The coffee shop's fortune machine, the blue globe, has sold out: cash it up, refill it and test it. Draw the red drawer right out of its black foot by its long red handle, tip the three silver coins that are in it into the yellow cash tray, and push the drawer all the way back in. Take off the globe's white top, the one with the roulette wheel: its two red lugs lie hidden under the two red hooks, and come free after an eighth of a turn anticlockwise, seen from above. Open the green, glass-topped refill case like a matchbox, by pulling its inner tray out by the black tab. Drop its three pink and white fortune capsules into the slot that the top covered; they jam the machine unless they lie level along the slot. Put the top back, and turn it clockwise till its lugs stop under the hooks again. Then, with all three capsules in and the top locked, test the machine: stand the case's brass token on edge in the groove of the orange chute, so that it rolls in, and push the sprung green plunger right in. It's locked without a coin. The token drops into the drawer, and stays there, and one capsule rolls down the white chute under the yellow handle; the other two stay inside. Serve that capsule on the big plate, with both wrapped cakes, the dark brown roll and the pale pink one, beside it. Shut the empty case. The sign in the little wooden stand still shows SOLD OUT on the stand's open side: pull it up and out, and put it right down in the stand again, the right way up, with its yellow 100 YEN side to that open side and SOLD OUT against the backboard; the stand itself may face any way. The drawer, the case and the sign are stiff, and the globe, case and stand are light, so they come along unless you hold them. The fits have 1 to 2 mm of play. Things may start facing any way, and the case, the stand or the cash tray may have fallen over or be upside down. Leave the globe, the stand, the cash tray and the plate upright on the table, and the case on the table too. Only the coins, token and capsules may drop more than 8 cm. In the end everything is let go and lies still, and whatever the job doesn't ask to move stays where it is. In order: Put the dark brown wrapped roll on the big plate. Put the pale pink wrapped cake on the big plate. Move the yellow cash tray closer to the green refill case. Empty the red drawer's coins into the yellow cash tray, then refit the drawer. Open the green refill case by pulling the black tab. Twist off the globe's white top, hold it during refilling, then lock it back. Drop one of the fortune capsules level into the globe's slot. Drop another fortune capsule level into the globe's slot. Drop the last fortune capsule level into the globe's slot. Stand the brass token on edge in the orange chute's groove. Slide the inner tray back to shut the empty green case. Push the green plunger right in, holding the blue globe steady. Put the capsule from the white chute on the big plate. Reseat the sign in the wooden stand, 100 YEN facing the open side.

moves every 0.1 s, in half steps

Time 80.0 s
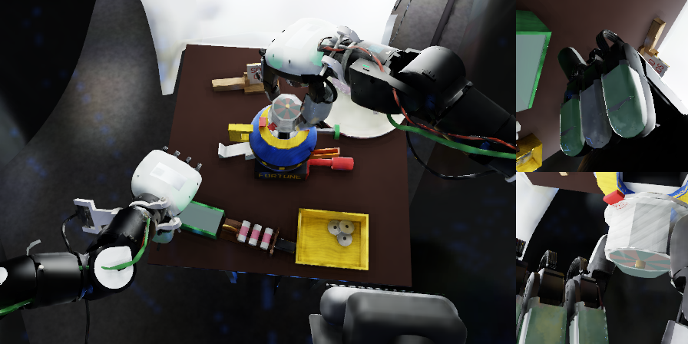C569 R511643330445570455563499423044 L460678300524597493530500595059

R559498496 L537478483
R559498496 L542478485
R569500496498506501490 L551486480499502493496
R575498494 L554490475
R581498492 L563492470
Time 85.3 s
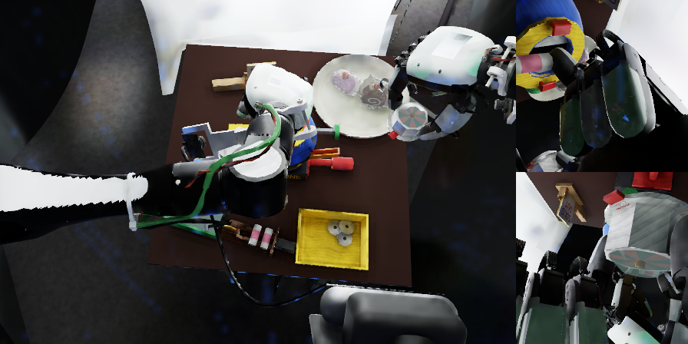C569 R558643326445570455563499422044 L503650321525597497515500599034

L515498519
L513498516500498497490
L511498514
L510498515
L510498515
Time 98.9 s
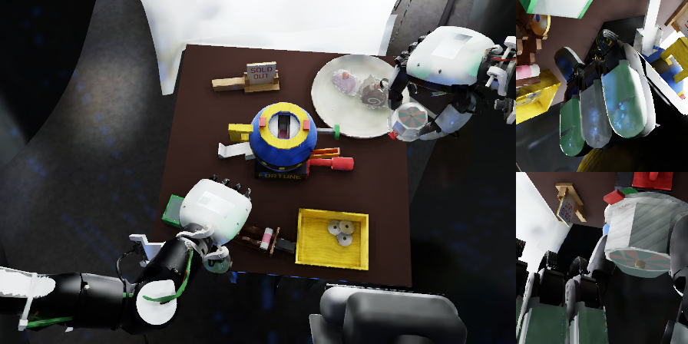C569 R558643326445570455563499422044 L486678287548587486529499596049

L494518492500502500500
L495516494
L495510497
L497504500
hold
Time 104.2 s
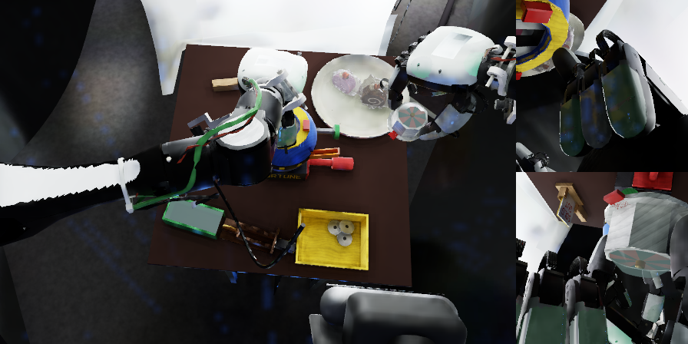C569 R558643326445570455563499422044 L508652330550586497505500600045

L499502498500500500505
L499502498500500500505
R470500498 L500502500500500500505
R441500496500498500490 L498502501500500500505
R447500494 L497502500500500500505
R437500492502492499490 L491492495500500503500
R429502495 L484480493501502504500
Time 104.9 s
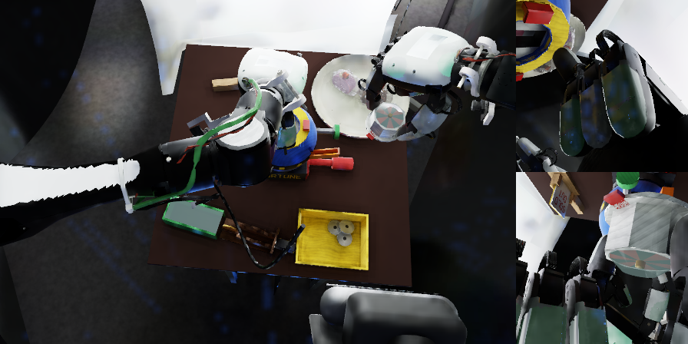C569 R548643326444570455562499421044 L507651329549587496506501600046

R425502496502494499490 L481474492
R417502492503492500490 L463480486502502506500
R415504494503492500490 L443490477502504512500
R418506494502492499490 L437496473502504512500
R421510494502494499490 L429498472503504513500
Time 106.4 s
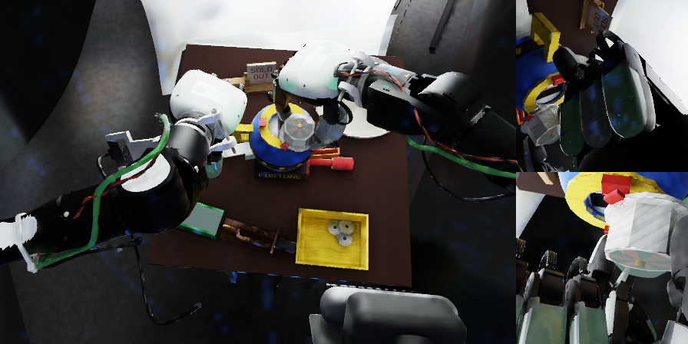C569 R516647324447570452566499425044 L480648316529596496519498598047

L481500492
L481502492501502504500
L481502492
L488502494
L492502496
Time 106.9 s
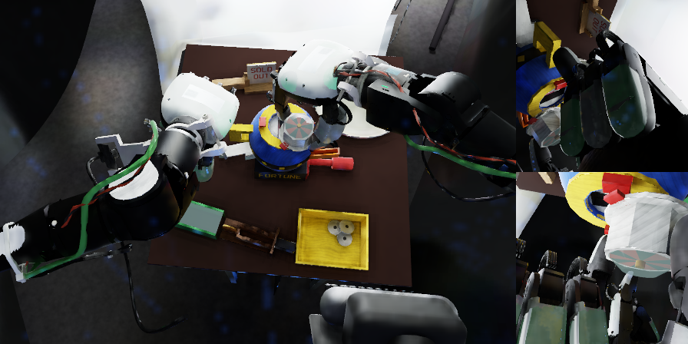C569 R515647324447570453566500425044 L477647315527596497519497598047

L496500498
hold
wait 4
R490502513501500489490
R479502528500500477490
R468500533500498474490
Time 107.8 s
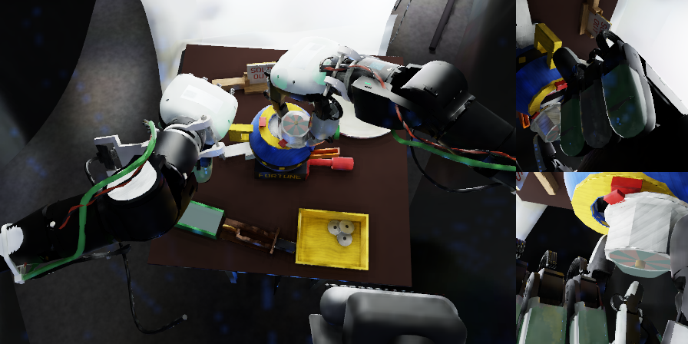C569 R514648326453575453565493424044 L477648315527596497519498598047

R464498532500498477490
R472498520500496484490
R482508507499496493490
R491516502
R500516503
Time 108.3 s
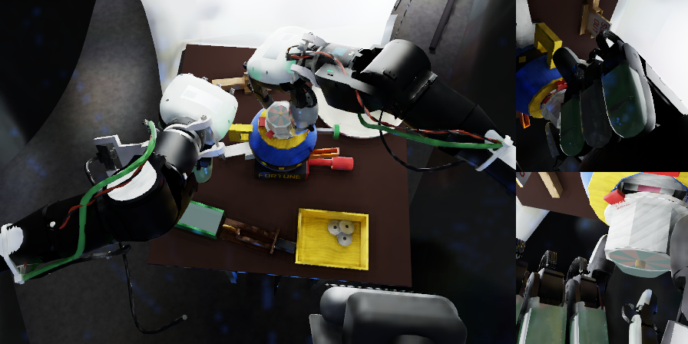C569 R509649330460578452565488425044 L477648315527596497519498598047

R498512501
R490506500
R488502502
R496504501500500510490
R502506499501500520490
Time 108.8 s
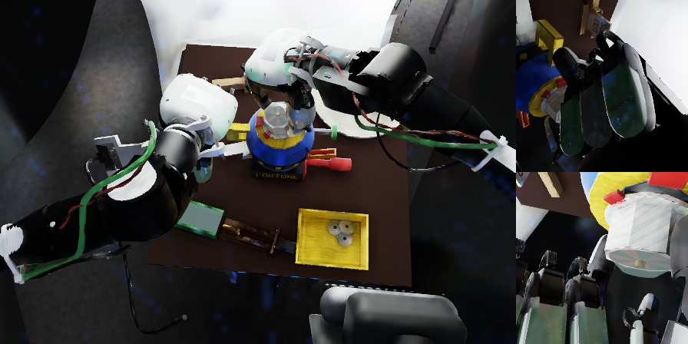C569 R508650330458577452566490426044 L477648315527596497519498598047

R510510500500502523490
R517510499500504523490
R514508499500504513490
R512506498
R507502499
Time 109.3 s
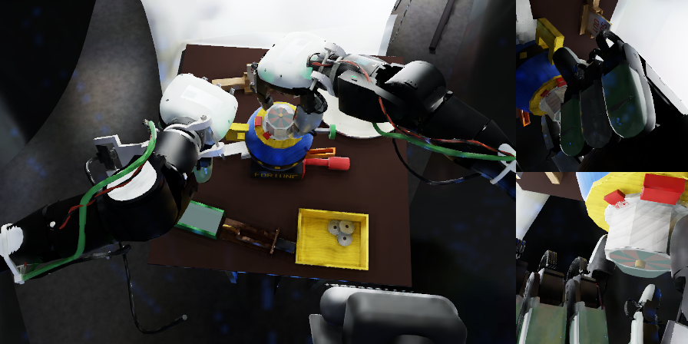C569 R509651330448571453566499425044 L477648315527596497519498598047

R506502501
R504502499
R504502499
R504502499
R504502499
R506502501
R503502500
R504502499
R506502501
R506502501
R504502499
R503502500
R506502501
R506502501
R504502499
R503502500
R504502502
R506502501
R504502499
R504502499
R506502501
R506502501
R503502500499500498507 L502522480498504501496
R503500500 L507542461498506501500
R502500499499500498514 L506558447495510504492
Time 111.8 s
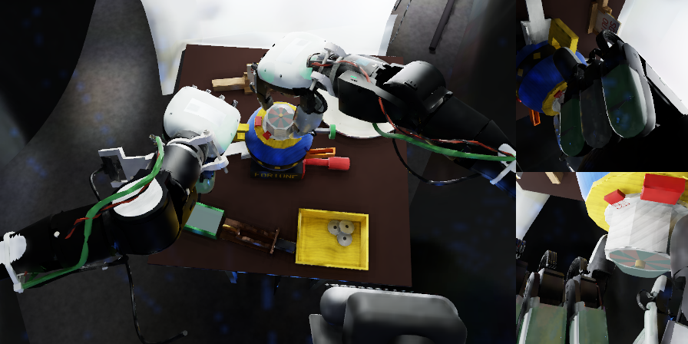C569 R509651330448571454566499425044 L478652311527596496521498598046

R502502499499500498510 L506562444495512504493
L502552452495508504495
R503502500499500498477 L501552450497508505489
R503502500499500498477 L506556449497510503490
R503502497499500498483 L506554449495510504494
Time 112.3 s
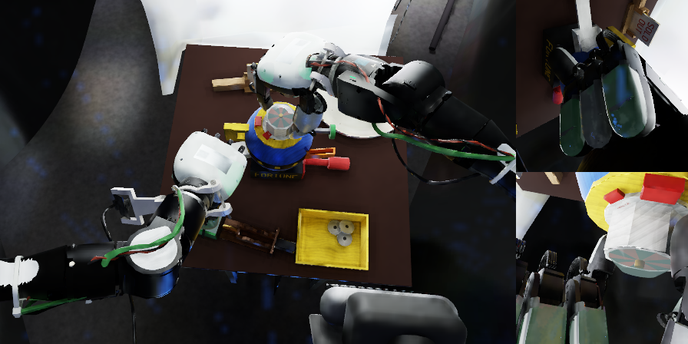C569 R509651330448572453566499425044 L479665300526596493527500596034

R504502499499500498484 L506556447494512505500
R503502500500500500484 L510556446495512504500
L506542459495508504500
R503502497499504498490 L505534465495506504500
R504504499499510498490 L509532470498506501500
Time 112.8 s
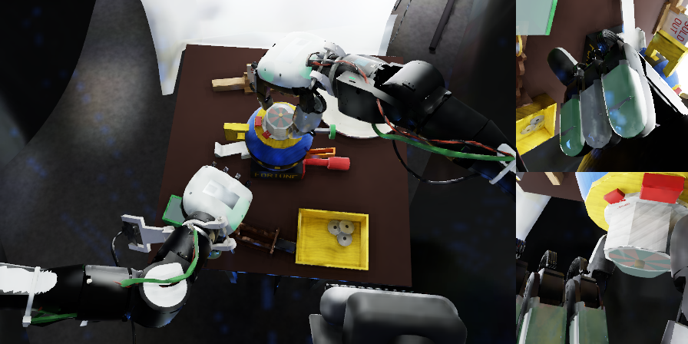C569 R509651330446571454564499423044 L480674291524597490533502594034

R503504500502506499490 L507524477498506501500
R503502500502508499490 L505514483
R504502499499514498490 L503504495
R506504501502514496490
R504504499503512497490
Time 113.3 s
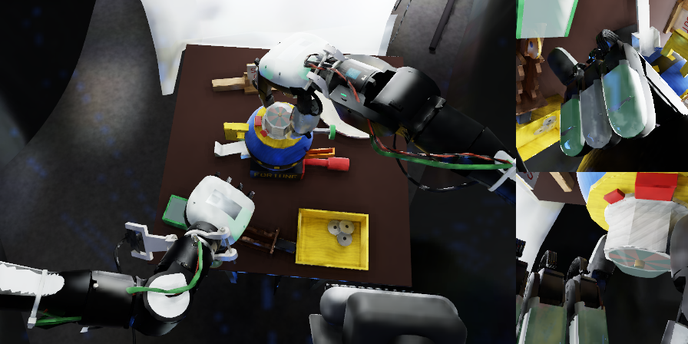C569 R508651330442571460555499417044 L481677289523597488535503594034

R506502498503514497490
R507502499500516497490
R507504499500518497490
R506502501500520497490
R506502501502522496490
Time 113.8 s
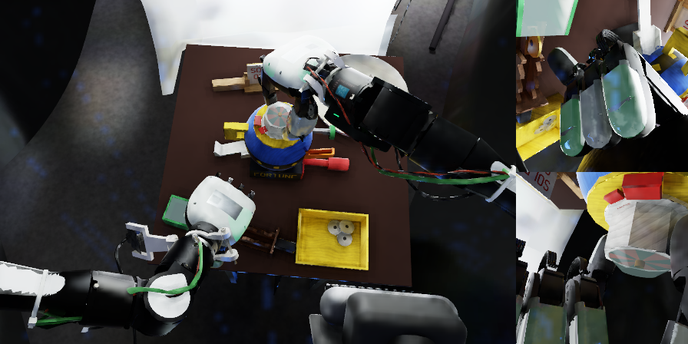C569 R509651330435570471540499408044 L481677289523597488535503594034

R504502499502526496490
R506504498501530494490
R506504498501532494490
R504504499501534494490
R503502497501536494490
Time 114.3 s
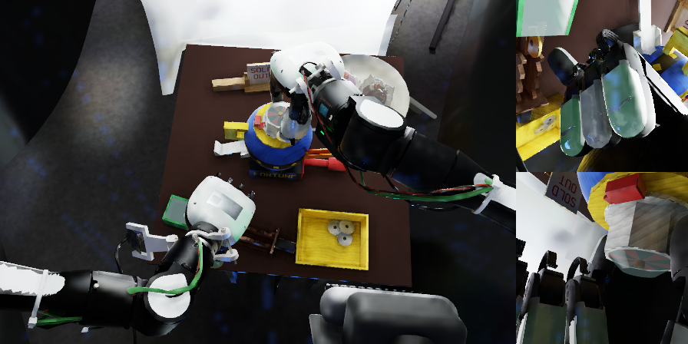C569 R509651330429570490513499401044 L481677289523597488535503594034

R503502497501536494490
R503502497501536494490
R503502497500532497490
R503502497500528497490
R502502499500516497530
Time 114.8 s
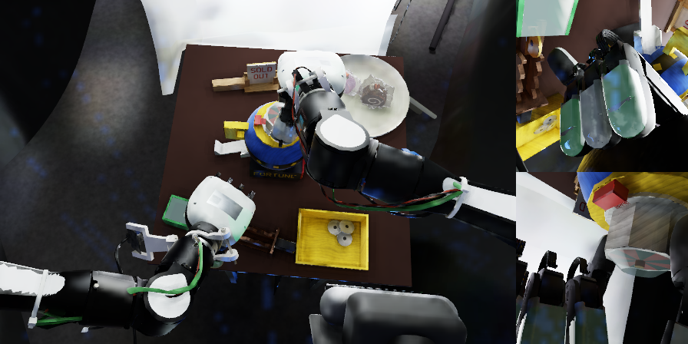C569 R509651330429570509486499401045 L481677289523597488535503594034

R503502500499506496530
R503502500499502498520
R501500502500500500512
R504500502502500499508
R504500502502502499506
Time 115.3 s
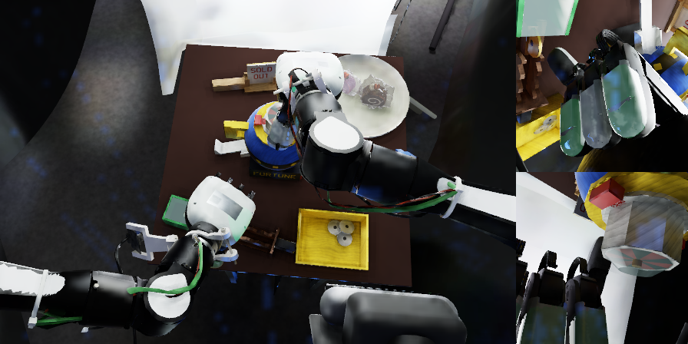C569 R509651329430571509486499401063 L481677289523597488535503594034

R506502501499502498505
R506502501
R504502502
R504486502
R504476502
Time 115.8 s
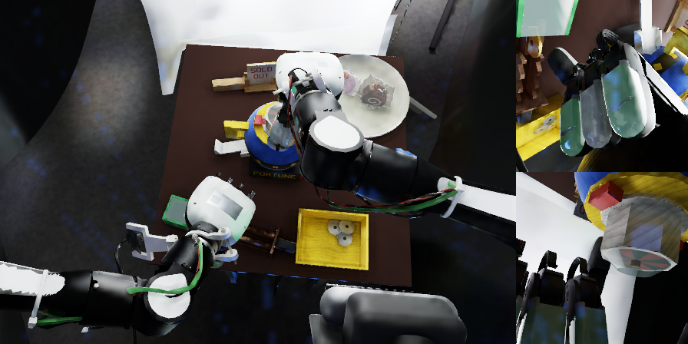C569 R509650329430571508486498401064 L481677289523597488535503594034

R503470503
R504478505
R504484502
R506486501
R504484502
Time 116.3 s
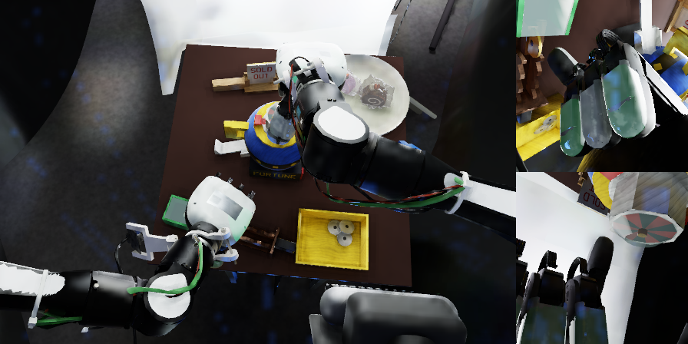C569 R509645329430571509486499401064 L481677289523597488535503594034

R504484502
R504484502
R504488502
R504494502
R504498502
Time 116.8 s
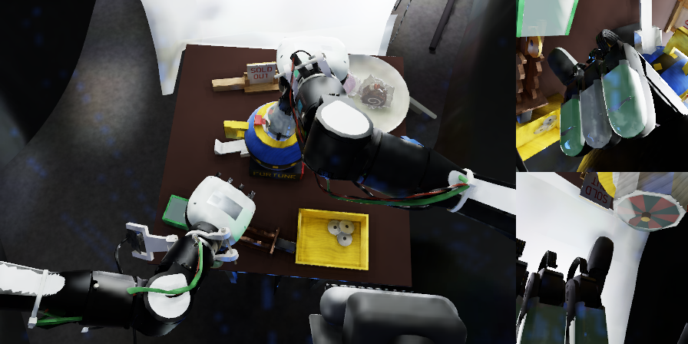C569 R509643329430571509485499401064 L481677289523597488535503594034

R503500500
hold
R504500502
R504500502
R504500502
R504500502
R506500501
hold
R523480510501498492500 L506510511
R542460520502494486500 L512520521
R536462522502498490500 L513520520
R543462525501500492500 L511520514
R549458522500496487500 L512522511500504500500
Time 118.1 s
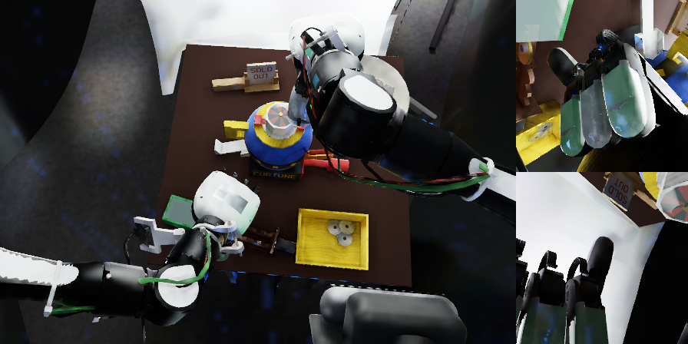C569 R517635332439579505491500400064 L483680292523597488535503594034

R553450527502498486500 L512524511
R555446530502498486500 L509522505
R554448529502496486500 L508522501
R554450529500496487500 L506522498
R535470518501500494500 L503514497
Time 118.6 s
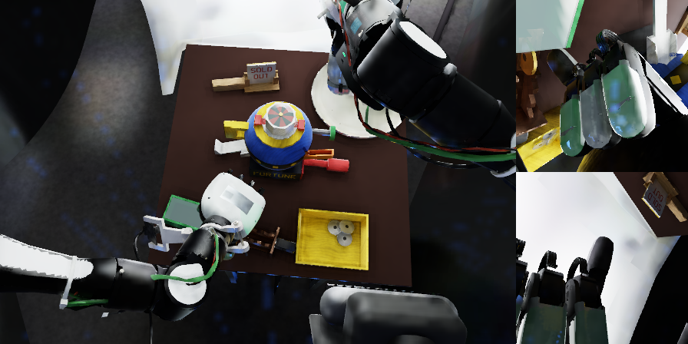C569 R529623339451587504496502400064 L485685293523596488537503593034

R535468518501500494500 L502506499498500501467
R545460521500496487500 L501502502500500500467
R542460523501498489500 L500502503500500500481
R539460523502498490500
R535464518500496490500
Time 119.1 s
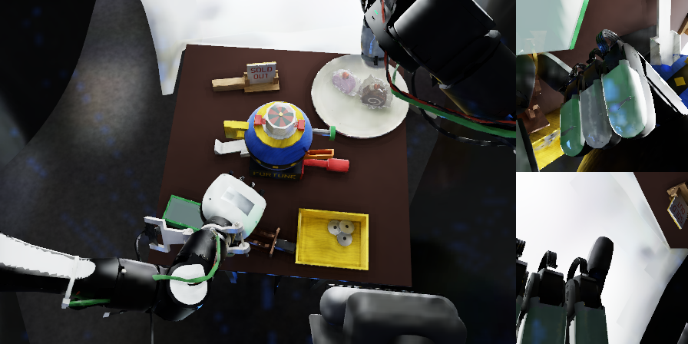C569 R539615343461592502501503400064 L485685293523596487537503593002

R522478511
R507490505
L504478502
L511454501501498502500
L535442505503494503500
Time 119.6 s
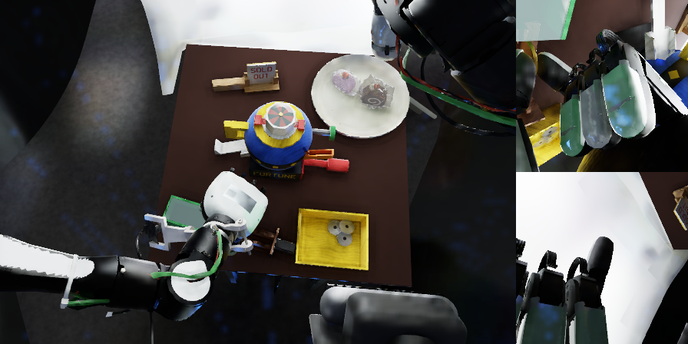C569 R541613344462592502501503400064 L486681293520597487535505593002

L554440510503494503500
L560454508501496502500
L567458510501498502500
L566456519503496503500
L572452522504494505500
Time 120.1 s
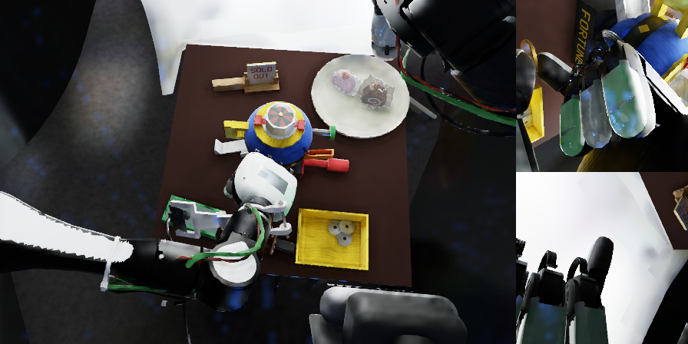C569 R541613344462592502501503400064 L496670297515598490529506596002

L571448525504494505500
L570448526502496506500
L568448530502496506500
L566452537503494507500
L565456540503494507500
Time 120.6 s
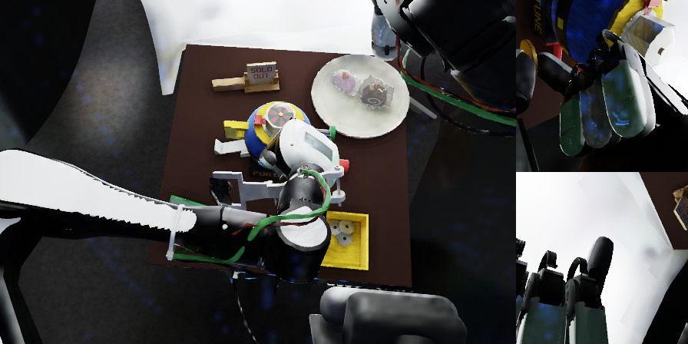C569 R541613344462592502501503400064 L509659305507599492523506597002

L563462537503494507500
L556476535502496506500
L548490531502496506500
L540498527501496504500
L533498522501496504500
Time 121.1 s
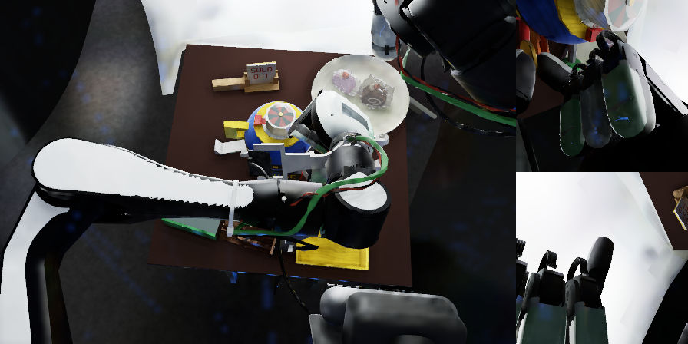C569 R541613344462592502501503400064 L519655314502600494517505598001

L522498511
L516502507
L513506510
L510510512500500503500
L509508511
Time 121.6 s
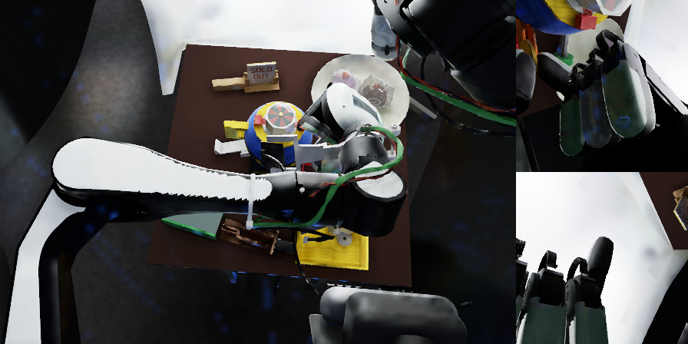C569 R541613344462592502501503400064 L522656317501600495516505599001

L509510508
L510508510501498502500
L509508508
L507504502
hold
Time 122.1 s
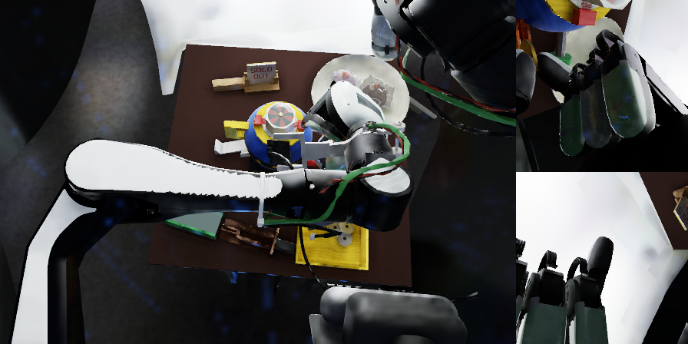C569 R541613344462592502501503400064 L523658318500600495515505599001

hold
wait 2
L503508507
L507516518500496500500
L504522515
L503524507
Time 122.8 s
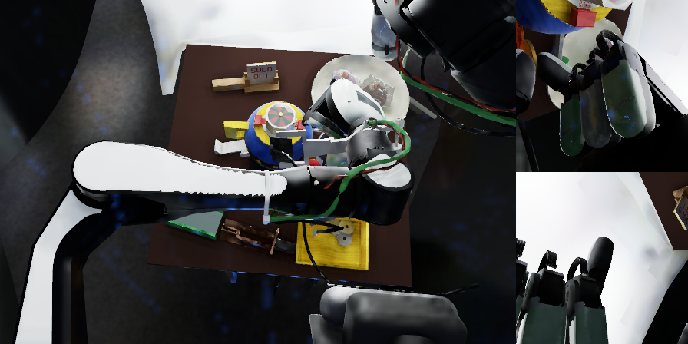C569 R541613344462592502501503400064 L524660321500600495513505599001

L496518501
L490512500
L490504503500500500514
L493502503498498501509
L496502501
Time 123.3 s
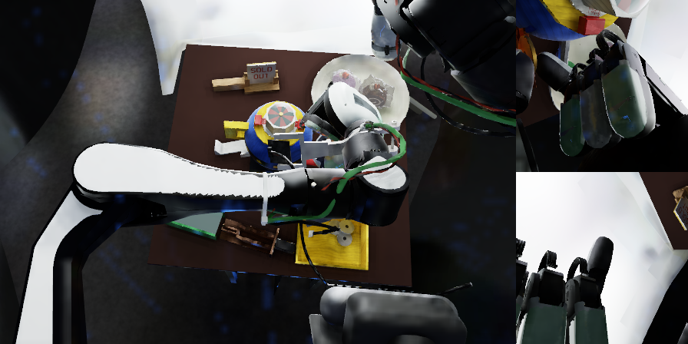C569 R541613344462592502501503400064 L523662321500600495513505599003

hold
hold
hold
hold
hold
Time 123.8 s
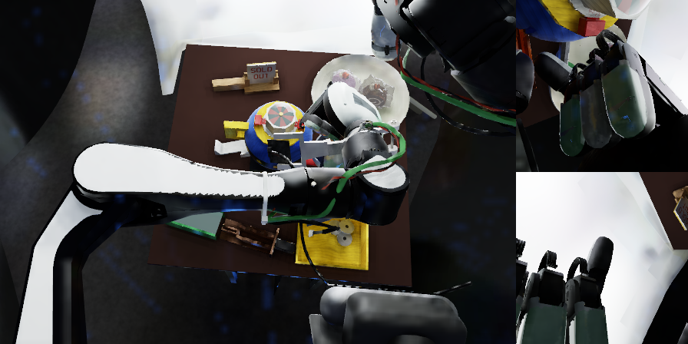C569 R541613344462592502501503400064 L523662321500600495513505599003

hold
L503484500499500498512
L507470499499500498512
L511460501502500499516
L513460503504500499514
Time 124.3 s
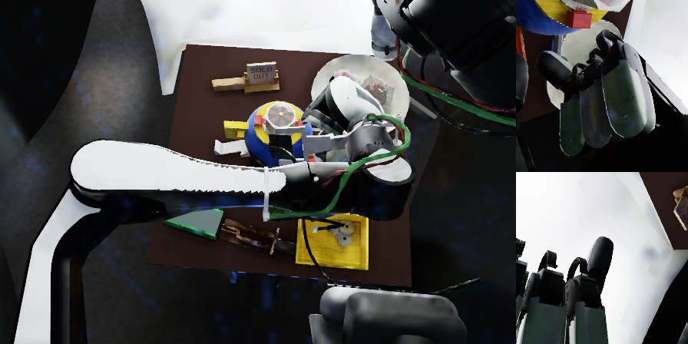C569 R541613344462592502501503400064 L524658321500600494513506599012

L512476498502502499511
L507490497500502500508
L503498497500500500506
L502500499500500500505
L502498499500500500505
hold
L487486497497510490508
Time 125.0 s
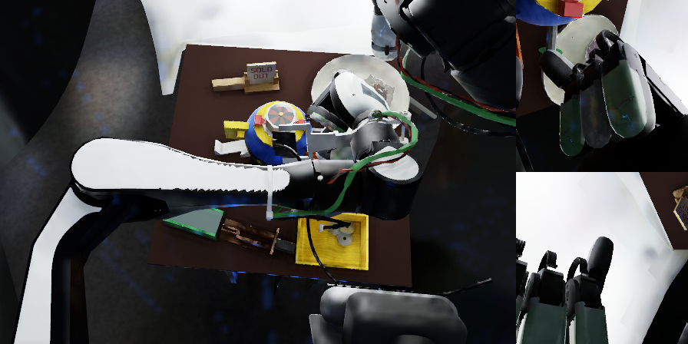C569 R541613344462592502501503400064 L525656320501600494515506599018

L475472494492522481508
L456458497492524473511
L444452504492520471509
R499510493494508512500 L438452503493516469512
R496522485490514526500 L437452502494512467510
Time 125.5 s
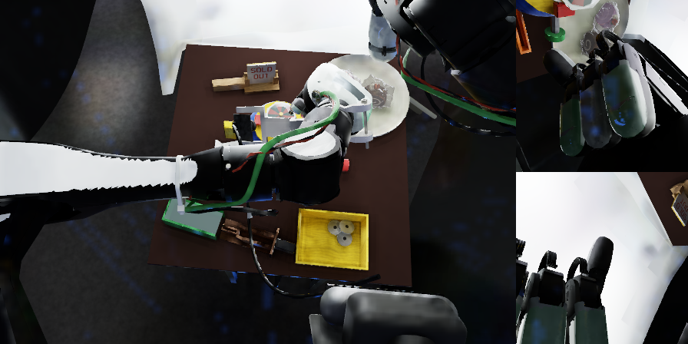C569 R539614343456590502498501400064 L519647317520596483537508593026

R499528480485518530500 L438454499494508464512
R507532479484520528500 L436454500494506461510
R507532479484522528500 L433458500494502461512
R505534478484524528500 L430462500494498461510
R506536475484524525496 L426470498493496462512
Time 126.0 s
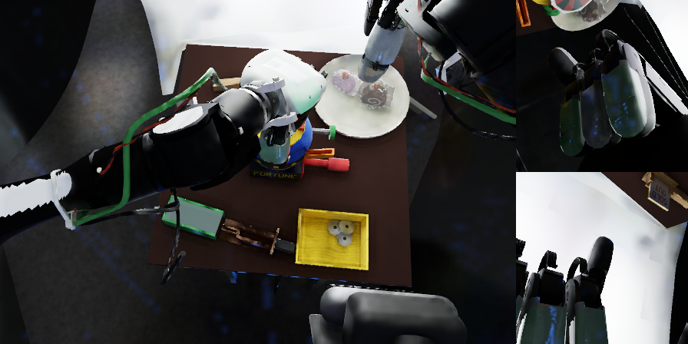C569 R538621339434575501482486403064 L508637314548584475545501589035

R506538472483524524500 L425474496493494462510
R503540472482526522500 L421482494494490461512
R505542471481528521500 L417486492494486461510
R503544469481528518500 L409496489494484464512
R502544468483528517500 L403504488493482469511
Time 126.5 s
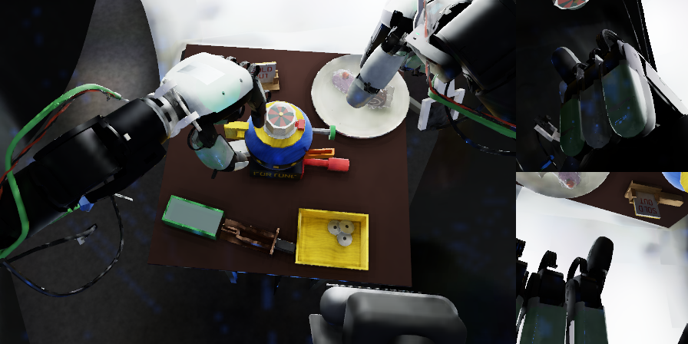C569 R537630332421561509464466413064 L493633311573563474540492591045

R504530479489516509500 L428506494496484483509
R504530476488516507500 L433510493500486487510
R500536474486524511500 L432516485503490487509
R501530476488518507500 L443514487501492492508
R503534475487520506495 L440530492503496503510
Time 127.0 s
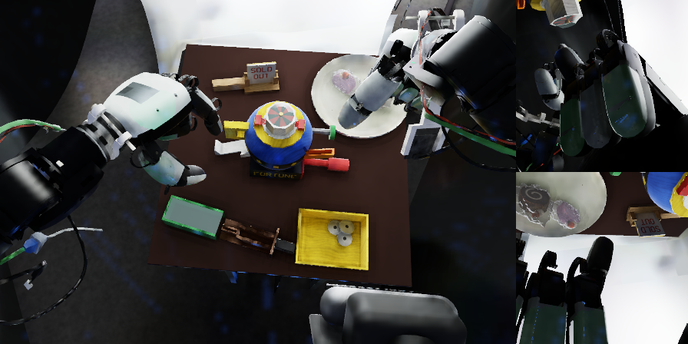C569 R536637327418555517454454424064 L479636309580556479533488594052

R499538473485526510495 L443542490506502508509
R501530476488516504500 L458534490503502507508
R503532475488520504500 L459546494498502510509
R499538473485528507500 L464554493495506509509
R501530476488518504500 L474546493493506508507
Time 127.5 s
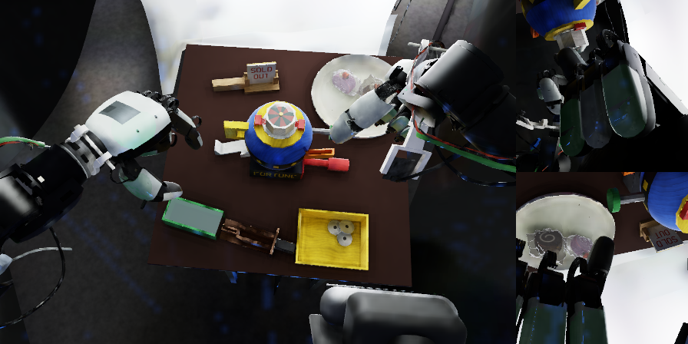C569 R535645322419552527444443441061 L469646306576560476536490593058

R500530474488518504495 L477550493491504505506
R497534474486528508495 L477558493488504502505
R495538465482530509495 L470576491484502503505
R497536464482530509500 L470578491486502501505
R500522477491518505500 L482552491490502500505
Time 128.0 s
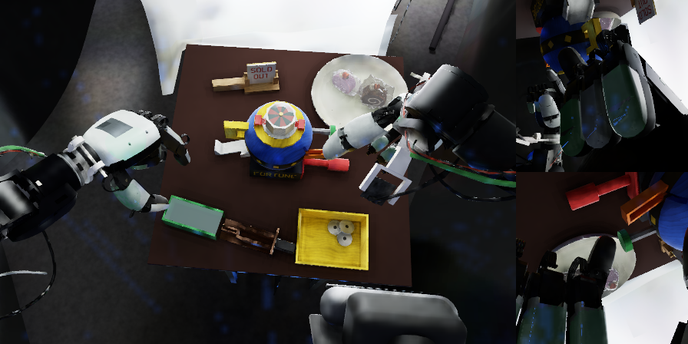C569 R533653316423549540437432462057 L463659305575559470538499593059

R498516478491518505500 L483554488492500499500
R492514478490526510500 L480560491492496493500
R494512479491518508500 L480558488492498496500
R494510477489518509500 L482562487493496495500
R491506476490528513500 L480566488495494491500
